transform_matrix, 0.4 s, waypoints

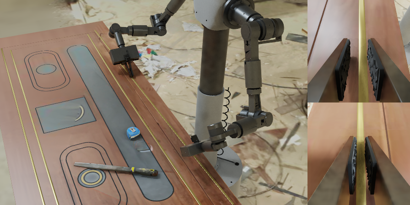R 404 -263 17, -2 77 -64, 100 3 0, 8. L 380 467 17, 4 -77 -64, -100 -5 0, 17. Base. Camera 1132 1840 1370, -31 -76 -57, -92 38 0
right matrix: -0.018 1.000 -0.023 0.404 0.642 0.029 0.766 -0.263 0.766 0.000 -0.642 0.017; gripper: 0.008
left matrix: 0.027 -0.999 0.037 0.380 -0.639 -0.046 -0.768 0.467 0.769 -0.003 -0.639 0.017; gripper: 0.017
base: 0.000 0.000 0.000

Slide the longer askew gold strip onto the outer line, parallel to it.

right matrix: -0.011 1.000 -0.012 0.420 0.642 0.016 0.767 -0.262 0.767 0.001 -0.642 0.018; gripper: 0.007
left matrix: 0.024 -0.999 0.031 0.406 -0.638 -0.039 -0.769 0.467 0.770 -0.001 -0.638 0.017; gripper: 0.018
